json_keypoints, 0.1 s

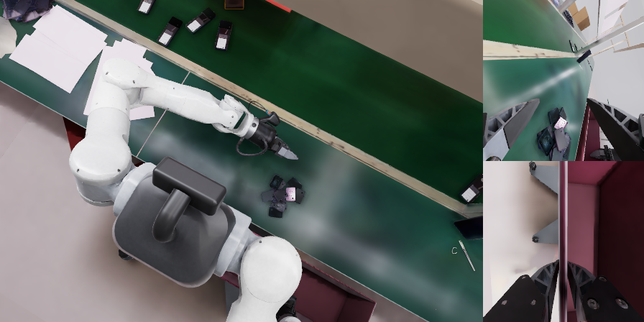R -146 -361 -10, 2 13 -99, 100 0 2, 11. L 321 -142 109, 6 -92 -40, -40 -39 83, 80. Camera 60 -103 1126, 15 9 -98, 49 -87 0
{"right": {"points": [-148.7, -376.7, 109.1, -161.3, -360.7, -10.1, -130.6, -360.7, -9.4]}, "left": {"points": [314.4, -32.1, 156.2, 301.6, -161.3, 150.2, 341.1, -122.9, 67.2]}}

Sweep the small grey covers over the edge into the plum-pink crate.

{"right": {"points": [-147.6, -362.3, 57.3, -151.8, -345.5, -61.8, -131.8, -345.4, -60.8]}, "left": {"points": [278.0, -42.0, 123.7, 278.0, -171.9, 124.0, 318.1, -134.0, 41.2]}}
